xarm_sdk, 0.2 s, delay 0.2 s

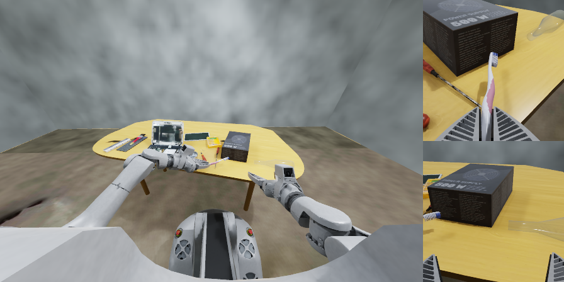R 190 -230 122, 89 0 -45, 0 -100 0, 119. L 326 43 66, 47 -72 -51, -83 -55 1, 12. Base. Camera -236 24 572, 86 -1 -52, -1 -100 0
right.set_servo_cartesian([190.3, -229.5, 122.3, 179.4, -63.5, 0.7])
right.set_gripper_position(844)
left.set_servo_cartesian([325.9, 43.4, 65.7, 179.0, -59.2, -55.5])
left.set_gripper_position(84)
base.move(0.0, 0.0, 0.0)

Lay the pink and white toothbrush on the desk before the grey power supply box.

right.set_servo_cartesian([190.3, -229.3, 122.3, 179.5, -63.5, 0.6])
left.set_servo_cartesian([329.5, -13.5, 56.2, 179.0, -59.2, -64.8])
left.set_gripper_position(0)
base.move(-0.1, 0.0, 0.0)
